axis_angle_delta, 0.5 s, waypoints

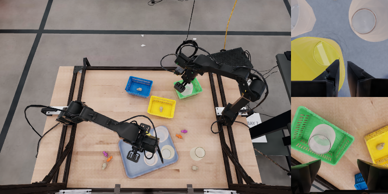R 187 -204 121, 5 15 -99, -76 64 6, 79. L -156 28 108, -1 -19 -98, -93 37 -6, 5. Camera -302 16 1030, 41 0 -91, 0 -100 1

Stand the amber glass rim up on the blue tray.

right position: 0.9 -0.4 -0.3; rotation: -0.87 0.35 -0.34 4.2; gripper: 7.9
left position: 0.0 0.0 -1.1; rotation: 0.71 0.14 -0.69 0.6; gripper: 0.0
